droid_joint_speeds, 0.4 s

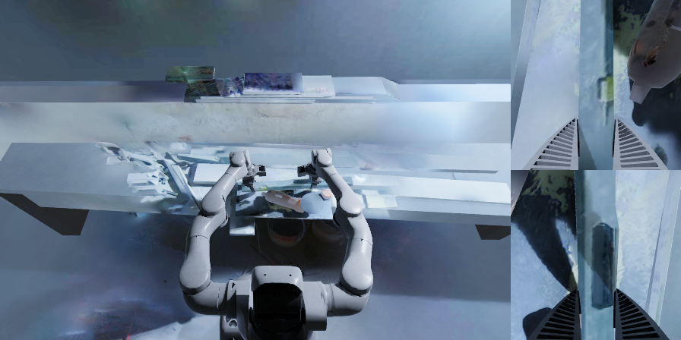R joints 22 -21 -84 -39 -10 -15 66, 688 -242 61, 18 -4 -98, 98 6 18, 49. L joints -22 8 85 -32 -6 23 -63, 668 77 59, 13 -16 -98, -99 -6 -12, 51. Camera -145 35 1451, 55 2 -83, 1 -100 -2

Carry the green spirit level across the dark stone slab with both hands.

[0.06, -0.02, -0.20, -0.06, 0.18, -0.05, -0.06, 0.94, 0.00, -0.01, 0.00, 0.02, 0.00, -0.01, 0.00, 0.91]
